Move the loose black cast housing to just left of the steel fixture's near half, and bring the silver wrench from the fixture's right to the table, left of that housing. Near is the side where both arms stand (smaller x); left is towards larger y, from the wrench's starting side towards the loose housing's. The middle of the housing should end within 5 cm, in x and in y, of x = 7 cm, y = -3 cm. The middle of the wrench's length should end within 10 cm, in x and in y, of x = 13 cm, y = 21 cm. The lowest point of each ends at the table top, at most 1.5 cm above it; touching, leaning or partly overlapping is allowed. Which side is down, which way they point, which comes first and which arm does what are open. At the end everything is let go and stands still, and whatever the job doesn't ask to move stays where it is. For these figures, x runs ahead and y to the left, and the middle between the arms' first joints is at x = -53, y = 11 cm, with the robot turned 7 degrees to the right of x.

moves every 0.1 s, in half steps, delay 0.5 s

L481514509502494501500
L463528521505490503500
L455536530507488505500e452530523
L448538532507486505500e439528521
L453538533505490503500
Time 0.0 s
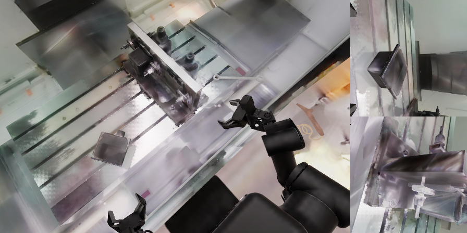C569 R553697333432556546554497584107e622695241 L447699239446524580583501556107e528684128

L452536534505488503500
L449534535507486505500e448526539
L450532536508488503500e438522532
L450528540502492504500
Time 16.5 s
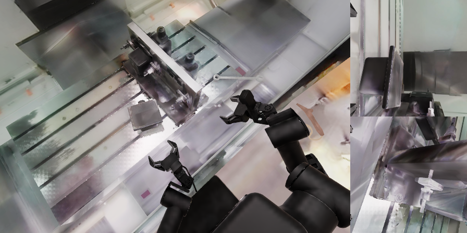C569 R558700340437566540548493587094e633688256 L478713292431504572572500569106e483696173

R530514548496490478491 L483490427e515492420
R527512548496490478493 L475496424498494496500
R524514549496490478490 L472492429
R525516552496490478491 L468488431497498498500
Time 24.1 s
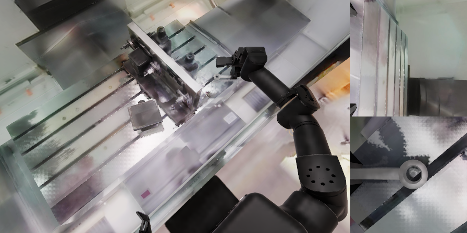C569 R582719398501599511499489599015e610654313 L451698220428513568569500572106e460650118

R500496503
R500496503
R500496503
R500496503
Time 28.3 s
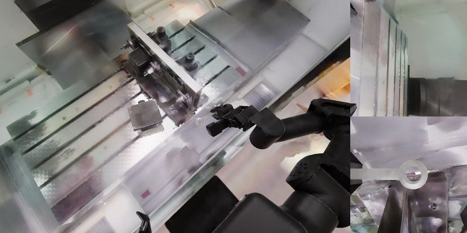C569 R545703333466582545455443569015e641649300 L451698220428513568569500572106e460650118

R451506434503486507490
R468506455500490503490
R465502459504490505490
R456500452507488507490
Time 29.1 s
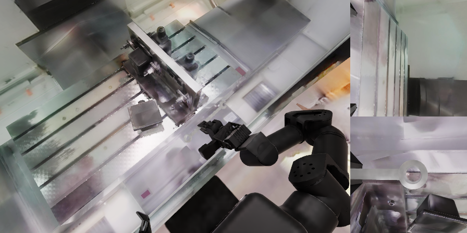C569 R529701315451574546450433555015e631664298 L451698220428513568569500572106e460650118

R444500444505484506490
R461502461502490504490
R462498466502490501490
R448496459503486502490
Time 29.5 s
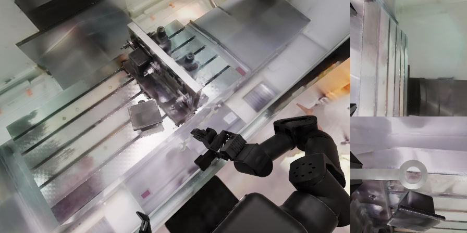C569 R519701305444569545448428546015e624672295 L451698220428513568569500572106e460650118

R437494454504484505490e455534481
R459498469502490504490e471524482
R460496474502492501490
R444494468503486500490
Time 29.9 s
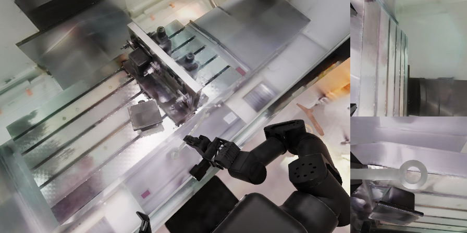C569 R512701298440567542446426541015e619677293 L451698220428513568569500572106e460650118

R431492462502484501490
R457494475502490501490
R454494478500490500490
R440494475501486498490
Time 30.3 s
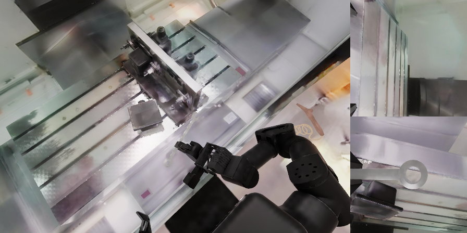C569 R502700291435565539444424534015e611682291 L451698220428513568569500572106e460650118

R429488472501484498490
R454492482500490500490
R452490488498490499490
R437492485498486496490
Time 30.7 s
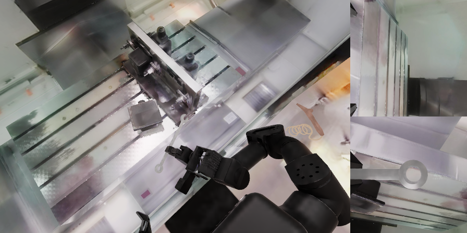C569 R491699286432565534441424528015e602684291 L451698220428513568569500572106e460650118

R423482488500486497490
R450486492501490498490
R450486494500490497490
R437492492499488494490e446490497
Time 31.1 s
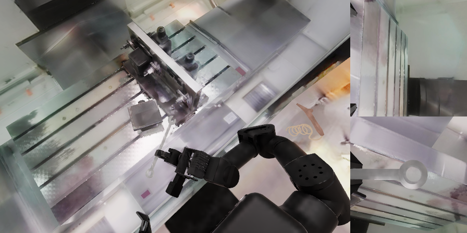C569 R480699282430567527437425523015e592683292 L451698220428513568569500572106e460650118

R425482496499486494490e436484497
R451488497498490496490
R450486499498492499490
R437490492498488496490
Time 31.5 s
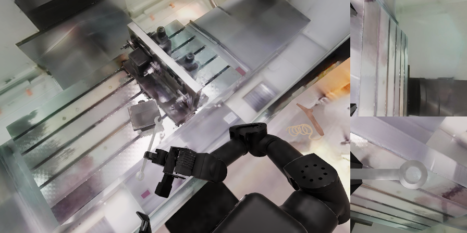C569 R469697279431569520433428517015e582681293 L451698220428513568569500572106e460650118

R425484492499486494490
R449486496500492497490
R452500503500492497490e460468509
R441518505497488493490e454460507
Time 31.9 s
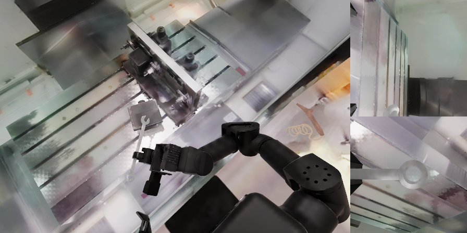C569 R455696279432572513429431511015e571678293 L451698220428513568569500572106e460650118

R430520510500488493490
R457508502500492497490
R477528508
R480552518
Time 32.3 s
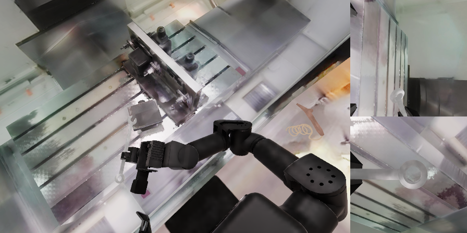C569 R445695278433574507426433507015e562673292 L451698220428513568569500572106e460650118

R481570523e488490499
R489546509500498497490e489486505
R491542513
R489546516
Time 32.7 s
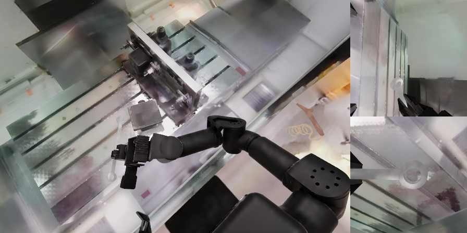C569 R436699280434575503425434503015e555668293 L451698220428513568569500572106e460650118

R493556517
R493546510
R496530502
R497524498
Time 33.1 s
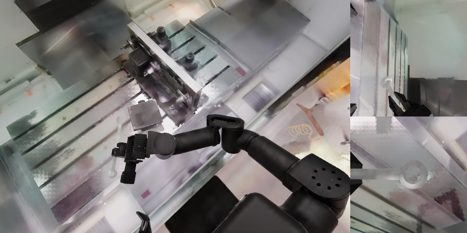C569 R432710285435576503424435502015e554667292 L451698220428513568569500572106e460650118

R496524495e492490501
R499524494e493490503
R499518502
R499514502
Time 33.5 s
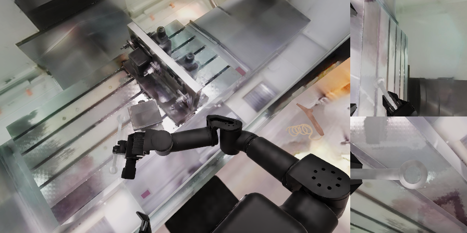C569 R431717289435576504424435502015e552667291 L451698220428513568569500572106e460650118

R498512496
R497512493
R499514494
R499514494
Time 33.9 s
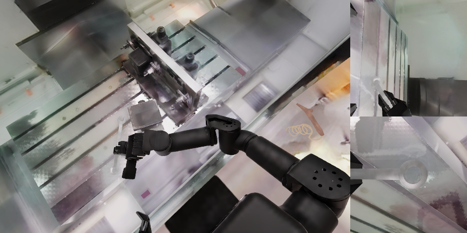C569 R431722289435576503424435503015e551666291 L451698220428513568569500572106e460650118

R500510493e495490504
R501506491e497490505
R503506495
R502504494
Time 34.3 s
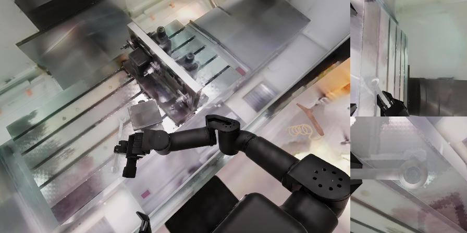C569 R430724290435576503424435502015e551666291 L451698220428513568569500572106e460650118

R502504494
R502504494
R502504494
R502504494
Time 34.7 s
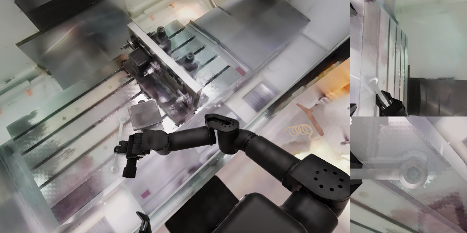C569 R430724290435576503424435502015e550665291 L451698220428513568569500572106e460650118

R501504496
R501502496
R501502496
R501502496
R501502496
R501502496
R501502498
R501502498
hold
R501502498498500499514
R501500498498500499513
R499498502500500500510
R498498503
R513474502502500501510
R528452502502500501510
R544424504502500501515
